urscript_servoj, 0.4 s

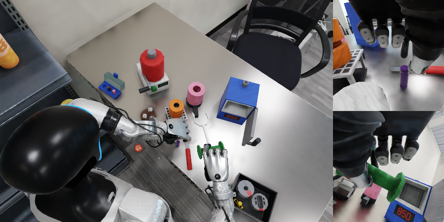R joints 15 -41 -14 3 -78 -21 -58, 235 -265 94, 65 34 -68, -61 -32 -73, 20, tips 13 -88 135, 13 -122 134, 15 -88 86, 26 -92 78, 38 -100 70. L joints -94 20 -96 3 5 24 -5, 248 -158 56, -21 -14 -97, 55 -83 0, 27, tips 5 84 130, 5 127 130, 11 95 81, 26 99 78, 41 102 69. Camera 1 -184 781, 43 13 -89, 28 -96 0
servoj([0.2688, -0.7098, -0.2499, 0.0579, -1.3650, -0.3727, -1.0044]) # right
rq_move(199) # right
set_thumb([0.013, -0.088, 0.135]) # right
set_index([0.013, -0.122, 0.134]) # right
set_middle([0.015, -0.088, 0.086]) # right
set_ring([0.026, -0.092, 0.078]) # right
set_little([0.038, -0.100, 0.070]) # right
servoj([-1.6430, 0.3455, -1.6698, 0.0555, 0.0796, 0.4182, -0.0959]) # left
rq_move(179) # left
set_thumb([0.005, 0.084, 0.130]) # left
set_index([0.005, 0.127, 0.130]) # left
set_middle([0.011, 0.095, 0.081]) # left
set_ring([0.026, 0.099, 0.078]) # left
set_little([0.041, 0.102, 0.069]) # left

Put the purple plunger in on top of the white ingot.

rq_move(255) # right
set_thumb([0.013, -0.087, 0.136]) # right
set_index([0.013, -0.121, 0.134]) # right
servoj([-1.6165, 0.3478, -1.6857, 0.0935, 0.0941, 0.3822, -0.0688]) # left
rq_move(168) # left
